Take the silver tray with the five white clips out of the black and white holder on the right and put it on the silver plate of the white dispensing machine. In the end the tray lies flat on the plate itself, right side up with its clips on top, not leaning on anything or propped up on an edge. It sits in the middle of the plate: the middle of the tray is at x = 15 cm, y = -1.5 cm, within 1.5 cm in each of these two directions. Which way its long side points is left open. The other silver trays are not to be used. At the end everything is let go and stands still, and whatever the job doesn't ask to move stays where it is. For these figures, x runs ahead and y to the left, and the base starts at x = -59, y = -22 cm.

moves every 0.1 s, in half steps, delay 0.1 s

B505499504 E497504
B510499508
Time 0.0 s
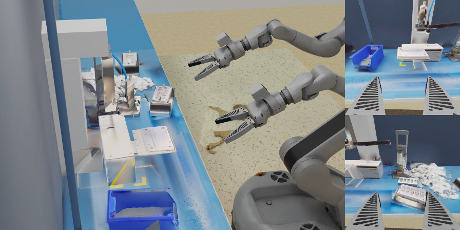C532 R518744731411543485481497598119e673721749 L541745614413546483482501598119e696721635 E500530

B514498512
B518497514
B520497515
B521497516
B522496516
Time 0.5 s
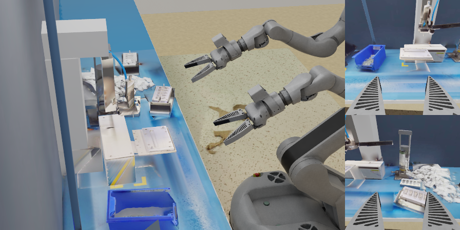C532 R513744727412543482478497598119e668721749 L539745611413546481479501598119e694721635 E500530

B522496515
B522496515
B521496515
B521496515
B521496515
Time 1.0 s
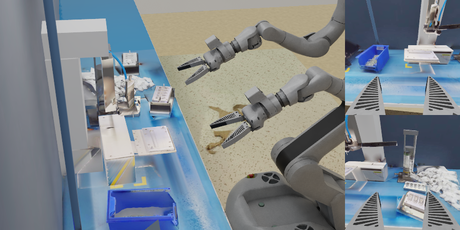C532 R505744720413543478474497597119e659721749 L536745605414546477475501597119e690721636 E500530

B521496515
B521496515
B521497515
B521497515
B521497515
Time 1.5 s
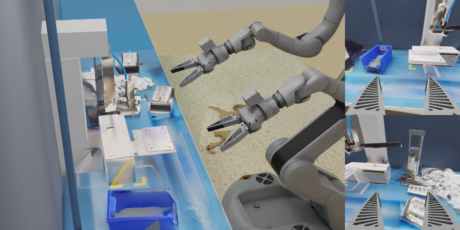C532 R499744715413543475471497596119e652721749 L534745601415546474472501596119e686721637 E500530

B521496515
B522496515
B522496515
B522496515
B521496515
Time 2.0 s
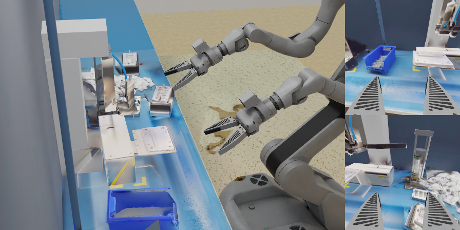C532 R493744708414543472468497595119e644721748 L532745596416546471468501595119e683721638 E500530

B521496516
B521497516
B521497515
B521497515
B521497515
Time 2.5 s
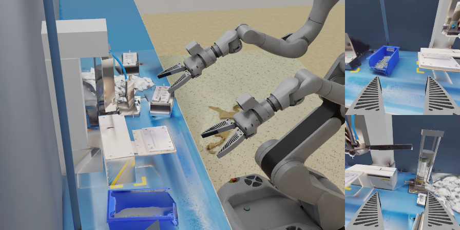C532 R486744701416543469464497593119e636721747 L529745590417546468464501593119e679721638 E500530

B521497515
B521497515
B522497515
B522498515
B522498516
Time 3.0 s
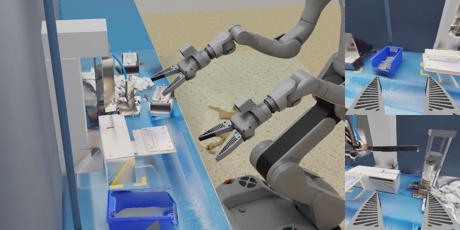C532 R480744694417543466460497592119e628721746 L527745585418546465461501592119e675721639 E500530

B522498515
B522498515
B522498515
B521499516
B521499516
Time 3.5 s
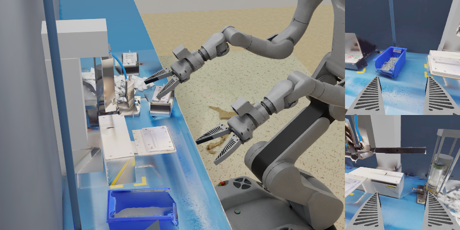C532 R474744687418543462457497590119e620721745 L526745580420546462457501590119e671721639 E500530

B521499516
B521498515
B522498515
B522498515
B522498515
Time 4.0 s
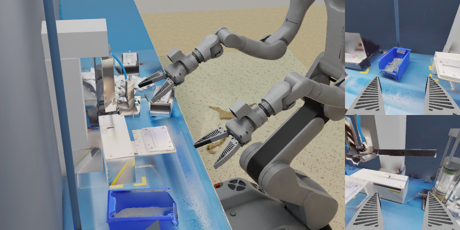C532 R468744680420543459453497588119e612721743 L524745575421546458454501589119e667721639 E500530

B522498515
B522499515
B522499515
B522499515
B522498515
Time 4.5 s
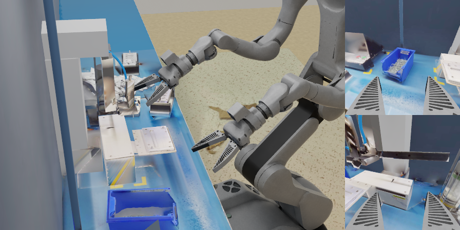C532 R464744673421543457450497587119e605721741 L523745570423546456451501587119e664721639 E500530

B522498515
B521498515
B521498515
B521498515
B517499511
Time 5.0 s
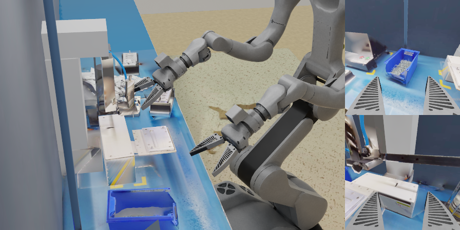C532 R458744665423543453447497585119e598721738 L522745564425546453447501585119e660721639 E500530

B512499507
B507500503
hold
hold
hold
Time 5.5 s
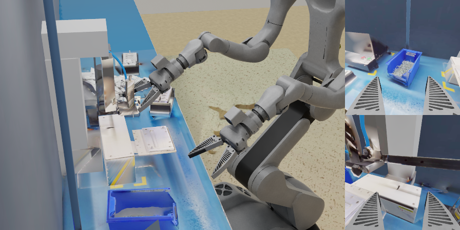C532 R457743663424543452446497584119e594722741 L521745563425546452447501585119e658721639 E500530

R507504516501496498500
R513506532503490499500
R521516560505484496500
R527526581506480494500
R532528600509476494500
R536532608511472493500
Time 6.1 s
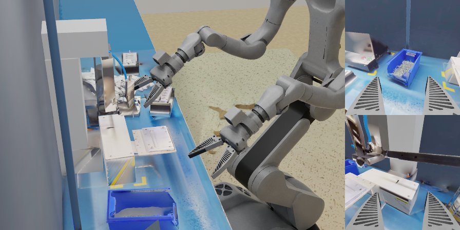C532 R463746678435548441432496573119e592724758 L521745562425546452447501585119e658721639 E500530

R536532612511472493500
R537532611510472495500
R538530609510470495496
R540532610510470495500
R537530611510472495500
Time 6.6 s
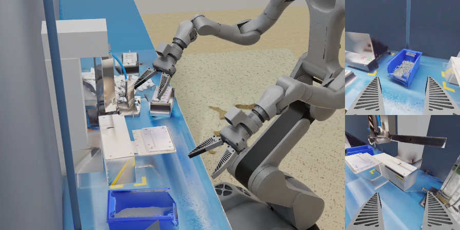C532 R472751701452554431416495555115e589721782 L521745562425546452447501585119e658721639 E500530

R538532609511472493500
R538530609511470493500
R536526608510470495500
R536526608509472494500
R537526606509472494500
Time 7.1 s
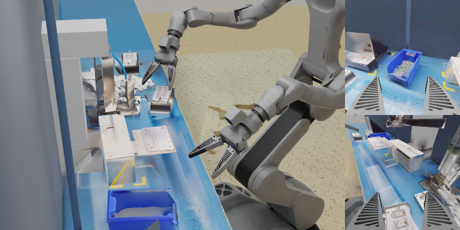C532 R483759729477563426404498528115e585710801 L521745562425546452447501585119e658721639 E500530

R530520595508476495500e478448546
R524514581507478497500e476448539
R520516562507484497495
R512508545504490498495
R505500518500494500500
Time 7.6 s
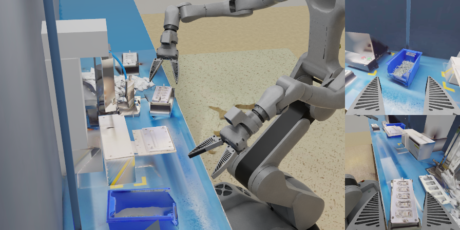C532 R488762745489566426401500515110e582703807 L521745562425546452447501585119e658721639 E500530

R502500504e496486510
Re498488511
R501502503
hold
R503504499
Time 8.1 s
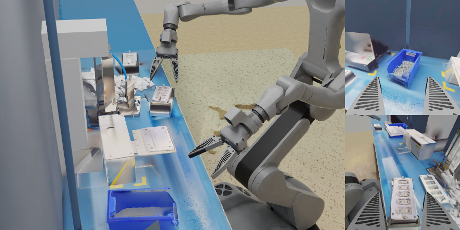C532 R488762745489566426401499514110e581701808 L521745562425546452447501585119e658721639 E500530

hold
hold
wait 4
R497508489
R495516478501498498500
R489526465500498500494
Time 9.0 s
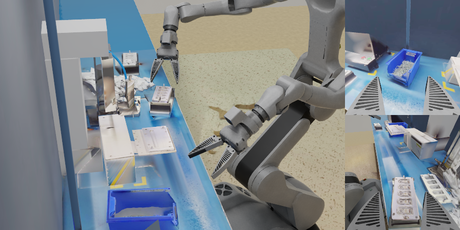C532 R488765742491566426401501513108e580702807 L521745562425546452447501585119e658721639 E500530

R482530458501498503494e479498484
R485534460501498503494e481496488
R481524474
R485516479
R490518482
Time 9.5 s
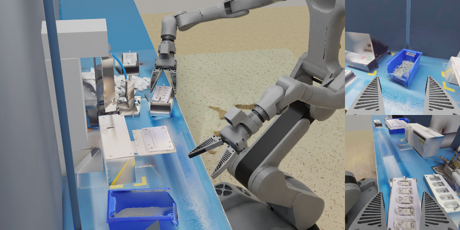C532 R486774735491567426401500512101e577702803 L521745562425546452447501585119e658721639 E500530

R493514489
R494508491e493490503
R495504497500500500488e494486510
R490494505501500503488
R492492502501500503469
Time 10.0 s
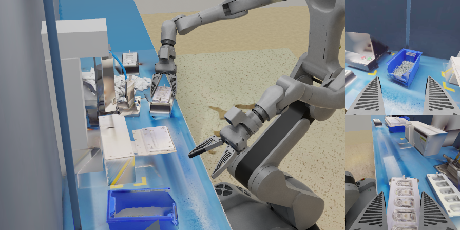C532 R486776734491567426401500512085e576702802 L521745562425546452447501585119e658721639 E500530

R497496498500500500475
R499496497500500500481
R498496499500500500481
R498496499500500500481
hold
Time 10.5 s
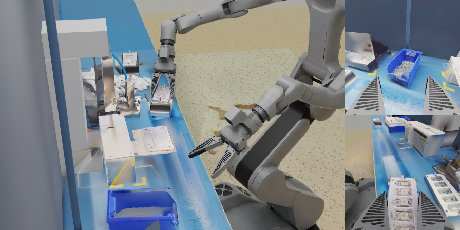C532 R486776734491567426401500512082e576701803 L521745562425546452447501585119e658721639 E500530

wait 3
R498488499
R498480499
R498456499
R502442501
R506426483499504502490
R510422466500510500490e516452553
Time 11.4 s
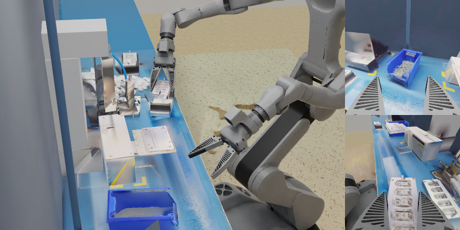C532 R485761730489565425401499514082e578698808 L521745562425546452447501585119e658721639 E500530

R524450428500518500490e528472546
R532482404500524500490
R546498385498526499490
R541498382497528498490
R534486378494528501490
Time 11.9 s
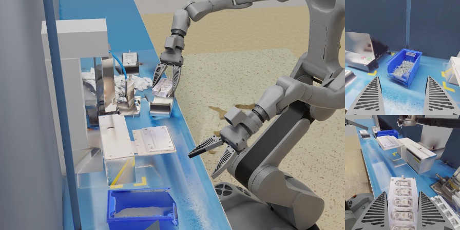C532 R491755705471564429407498537082e583701809 L521745562425546452447501585119e658721639 E500530

R529478374495528504490
R531474368493526503490e507592403
R526468365492526505490e509596373
R522464363491528504490
R524462364491528504490
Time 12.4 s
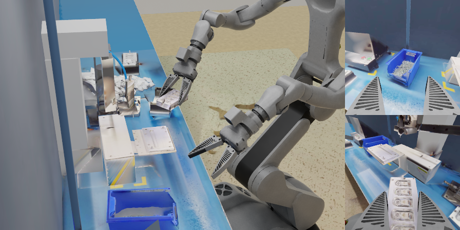C532 R497752676452562438420497560082e588717785 L521745562425546452447501585119e658722639 E500530

R526462361491528504490
R529464360491528504490
R525462362491528504490e541514344
R523466366492530502490e543496357
R505466368493530500490
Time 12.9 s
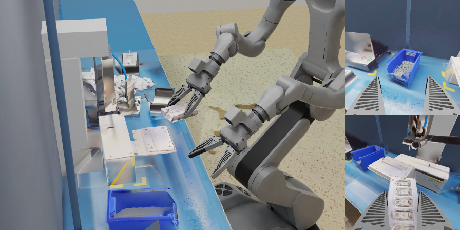C532 R503748648437558449435498576082e595724750 L521745562425546452447501585119e658722639 E500530

R489468370494532498490
R454474389497530493490
R434480399499528487490e490402350
R419480426500524488490e476394374
R433480430500518488490
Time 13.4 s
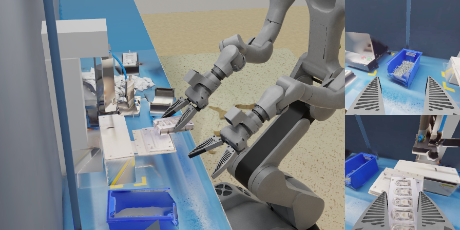C532 R492747625431564466456501590082e597709718 L521745562425546452447501585119e658722639 E500530

R443482448500512493490
R445478463500512496490
R460482477501508498490
R470482484500506500490
R482486491
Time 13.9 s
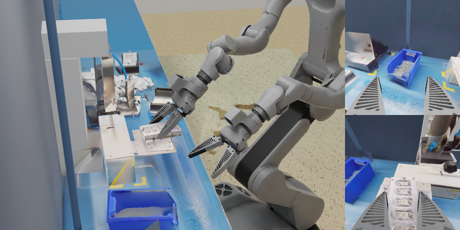C532 R482746616433569472463502593082e589692705 L521745562425546452447501585119e658722639 E500530

R489488498
R493490500
R493492500
R494492501
R494492501
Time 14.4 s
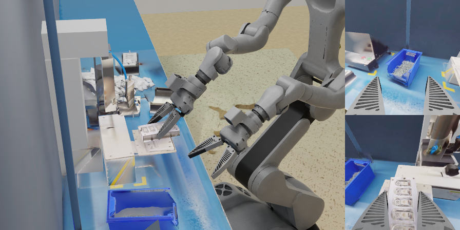C532 R481745616433568472464502593082e589690704 L521745562425546452447501585119e658722639 E500530

R494494501
R497498501
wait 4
R499506502
R499512502
R502514501
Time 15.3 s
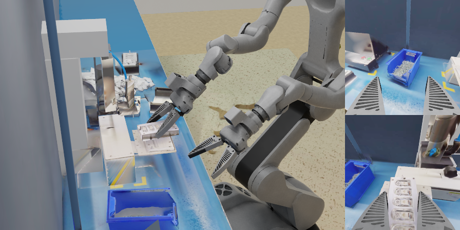C532 R481745616432568472464503593081e589690704 L521745562425546452447501585119e658722639 E500530

R504518500
R504520500
R504516500
R504516500
R504518498
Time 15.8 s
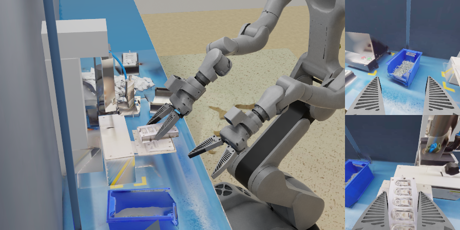C532 R481747616432568472465503594081e589690704 L521745562425546452447501585119e658722639 E500530

R504520498
R506518499
R504516500
R504518500
R503518499
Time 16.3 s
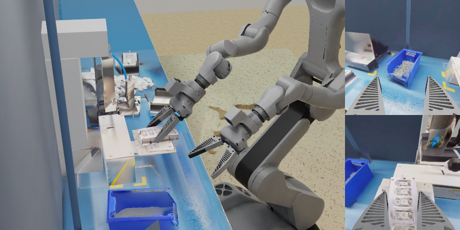C532 R480750616432567472465503594081e589691705 L521745562425546452447501585119e658722639 E500530

R504522500e492508509
R500500500500500500490
R500500500
R503504499
R505504496
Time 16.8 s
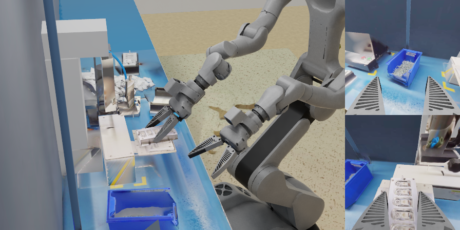C532 R479750616431567472465503594081e588691705 L521745562425546452447501585119e658722639 E500530

R505504496500498500520
R507502497500498500520
R507502497500498500521
R507508500501498498507
R511502502500498500500
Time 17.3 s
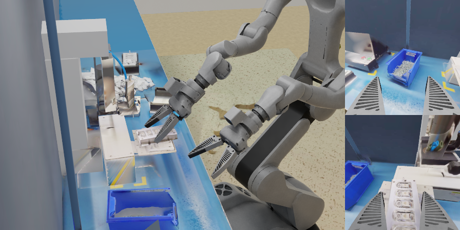C532 R479748615431566471465504594102e589694707 L521745562425546452447501585119e658722639 E500530

R514494504501498503500
R530476509497494508500
R542460512494490513500
R558462513492484516500
R570472513493480519500
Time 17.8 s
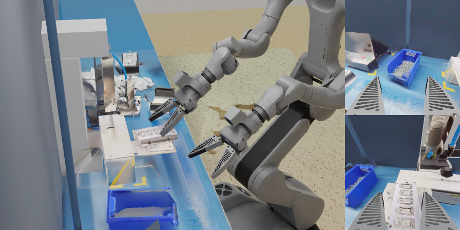C532 R486739616427558464459504591103e593703712 L521745562425546452447501585119e658722639 E500530

R558486513496484514500
R539496513496490510500
R518500509500494504500
R506504506e515506502
R501504503e513500494
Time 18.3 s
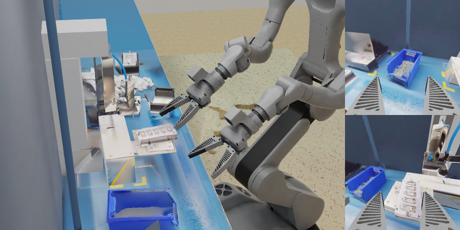C532 R495736617426551456450503587103e599714721 L521745562425546452447501585119e658722639 E500530

R504504500
R502504504
R498504506
R500504504
R498502503
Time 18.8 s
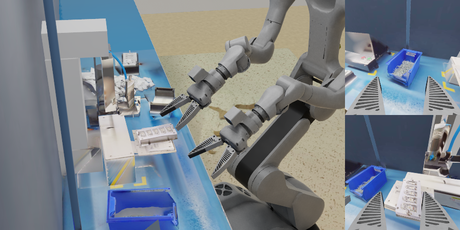C532 R495737617427551456450503587103e600713721 L521745562425546452447501585119e658722639 E500530

hold
hold
hold
hold
hold
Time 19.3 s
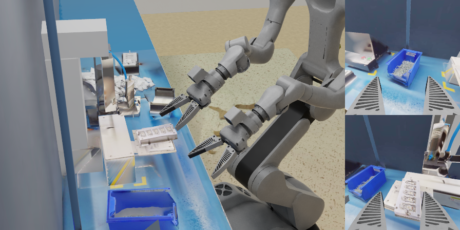C532 R495737618426551456450503587103e600714721 L521745562425546452447501585119e658722639 E500530

hold
hold
hold
hold
hold
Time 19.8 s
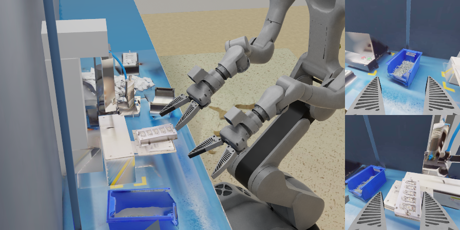C532 R495737618426551456450503587103e600714721 L521745562425546452447501585119e658722639 E500530

hold
hold
hold
hold
hold
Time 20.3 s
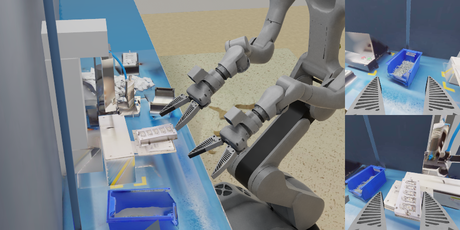C532 R495737618426551456450503587103e600714721 L521745562425546452447501585119e658722639 E500530

done
